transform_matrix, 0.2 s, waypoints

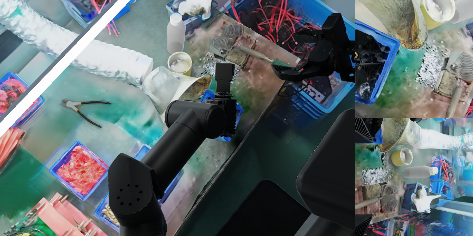R 342 -334 237, 80 13 -58, 16 -99 0, 108. L 392 -164 65, 30 -36 -88, -76 -65 0, 19. Camera 176 227 1117, 24 -25 -94, -72 -69 0
right matrix: 0.576 0.157 0.803 0.342 0.089 -0.988 0.129 -0.334 0.813 -0.003 -0.582 0.237; gripper: 0.108
left matrix: 0.569 -0.764 0.305 0.392 -0.675 -0.645 -0.357 -0.164 0.469 -0.003 -0.883 0.065; gripper: 0.019

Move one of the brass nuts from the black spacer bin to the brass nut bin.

right matrix: 0.575 0.158 0.803 0.342 0.090 -0.988 0.129 -0.334 0.813 -0.002 -0.582 0.237
left matrix: 0.571 -0.763 0.303 0.392 -0.676 -0.646 -0.356 -0.164 0.467 -0.002 -0.884 0.064; gripper: 0.027
